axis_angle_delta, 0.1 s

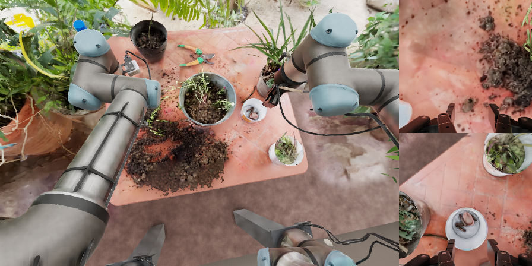R 551 -260 182, -1 0 -100, -79 61 1, 48. L 688 260 46, 0 0 -100, -95 -32 0, 50. Camera 315 77 773, 24 -12 -96, -16 -98 8

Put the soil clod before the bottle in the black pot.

right position: 0.0 0.0 0.0; gripper: 4.8
left position: 0.1 0.2 -0.5; rotation: 0.00 0.00 -1.00 7.8; gripper: 4.0
